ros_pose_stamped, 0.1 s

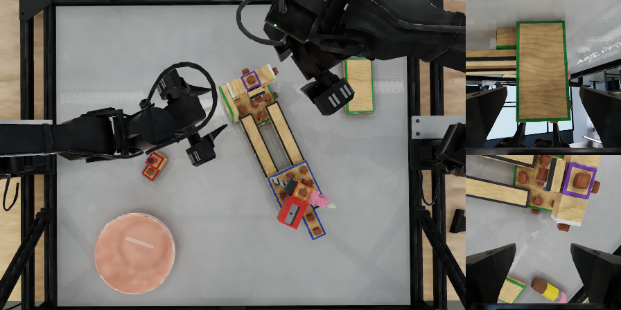R 155 -121 146, 1 16 -99, 81 58 10, 62. L 96 36 98, 35 -75 -56, 91 41 2, 76. Camera -5 -6 716, 1 1 -100, -1 -100 -1
right_pose: {position: {x: 0.1553, y: -0.1206, z: 0.1461}, orientation: {x: -0.451, y: -0.889, z: -0.074, w: 0.030}}
right_gripper: {position: 0.0618}
left_pose: {position: {x: 0.0963, y: 0.0356, z: 0.0983}, orientation: {x: 0.484, y: 0.738, z: -0.247, w: 0.400}}
left_gripper: {position: 0.0764}

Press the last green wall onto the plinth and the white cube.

right_pose: {position: {x: 0.1507, y: -0.1342, z: 0.1431}, orientation: {x: -0.412, y: -0.908, z: -0.072, w: -0.001}}
right_gripper: {position: 0.0693}
left_pose: {position: {x: 0.0962, y: 0.0337, z: 0.0909}, orientation: {x: 0.484, y: 0.742, z: -0.248, w: 0.392}}
left_gripper: {position: 0.0774}
